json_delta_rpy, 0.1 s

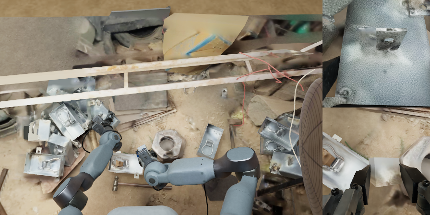R 413 28 161, 50 18 -85, 50 -86 11, 39. L 659 275 50, 69 27 -67, 63 -69 37, 101. Camera 79 -25 1546, 39 -3 -92, -2 -100 2

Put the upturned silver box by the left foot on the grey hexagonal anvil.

{"right": {"position": {"x": -4.0, "y": 7.6, "z": -3.7}, "rotation": {"roll": -0.3, "pitch": 0.3, "yaw": 2.2}, "grip": 0.17}, "left": {"position": {"x": 0.1, "y": -1.2, "z": -1.5}, "rotation": {"roll": -0.5, "pitch": -0.5, "yaw": -0.1}, "grip": 1.00}}
